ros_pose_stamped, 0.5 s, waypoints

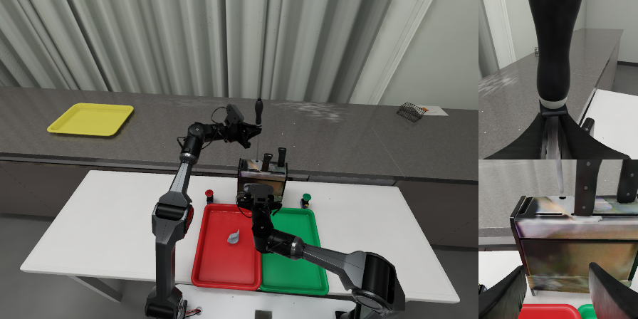R 345 28 247, 92 5 -38, 4 -100 -5, 48. L 510 43 403, 47 -87 -16, -88 -46 -7, 10. Camera -120 74 894, 69 3 -72, 6 -100 1
right_pose: {position: {x: 0.3449, y: 0.0283, z: 0.2470}, orientation: {x: -0.832, y: -0.002, z: -0.555, w: 0.030}}
right_gripper: {position: 0.0482}
left_pose: {position: {x: 0.5101, y: 0.0428, z: 0.4028}, orientation: {x: 0.639, y: -0.415, z: 0.568, w: 0.312}}
left_gripper: {position: 0.0097}

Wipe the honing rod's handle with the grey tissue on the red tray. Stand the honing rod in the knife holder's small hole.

right_pose: {position: {x: 0.3545, y: 0.0177, z: 0.2622}, orientation: {x: -0.801, y: -0.006, z: -0.598, w: 0.003}}
right_gripper: {position: 0.0481}
left_pose: {position: {x: 0.5100, y: 0.0426, z: 0.4027}, orientation: {x: 0.639, y: -0.415, z: 0.568, w: 0.312}}
left_gripper: {position: 0.0000}
